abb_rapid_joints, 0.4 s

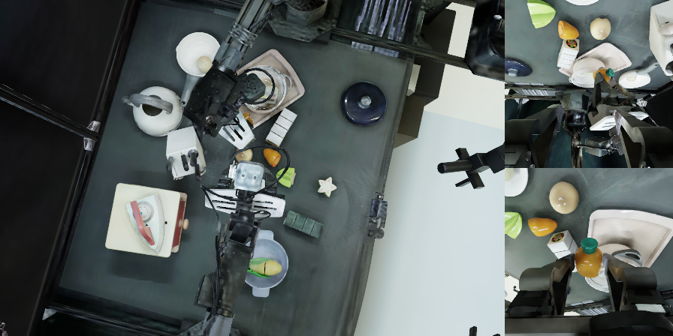R joints -19 18 5 14 85 -166, 66 -111 104, -32 -23 -92, 79 -60 -13, 34. L joints 1 -5 26 11 22 -15, 16 11 210, 8 -73 -68, 99 10 0, 59. Camera -11 87 1082, 3 -10 -99, -97 -25 0
T_ROB_R: MoveAbsJ [-18.9,18.0,5.3,14.4,85.1,-166.0], vmax, fine, tool0;
T_ROB_R: g_MoveTo 34.3;
T_ROB_L: MoveAbsJ [0.5,-5.3,26.3,11.1,22.3,-14.7], vmax, fine, tool0;
T_ROB_L: g_MoveTo 58.8;

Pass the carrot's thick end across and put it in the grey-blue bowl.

T_ROB_R: MoveAbsJ [-22.7,11.1,8.7,27.2,77.9,-162.7], vmax, fine, tool0;
T_ROB_R: g_MoveTo 0.0;
T_ROB_L: g_MoveTo 59.9;
